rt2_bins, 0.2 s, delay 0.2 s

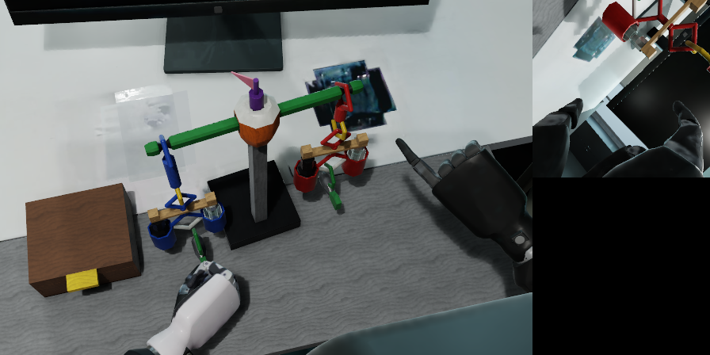R 441 -204 208, 89 11 -43, 24 70 67, 84, tips 3 68 175, 4 173 181, -7 91 119, -27 92 121, -46 95 119. L 414 108 48, 87 6 -49, 8 -100 1, 7, tips 14 109 162, 16 144 168, 22 103 108, 41 105 108, 58 110 104. Camera 107 80 868, 47 -10 -88, -20 -98 0

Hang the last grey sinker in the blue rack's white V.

0 128 128 128 128 128 128 15 128 128 128 128 128 128 128 128 128 128 128 128 128 128 128 134 129 128 128 128 128 255 128 128 128 128 128 128 128 128 128 128 128 128 128 128 128
